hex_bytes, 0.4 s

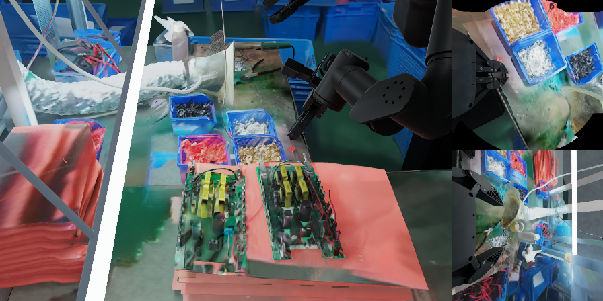R 109 575 1330, -81 58 -6, -8 0 100, 108. L 188 777 1002, -37 92 15, 38 0 93, 12. Camera 800, 0 64 77, 100 0 0

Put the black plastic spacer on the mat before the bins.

8008008008008008000008017FA7FE800800800BD8
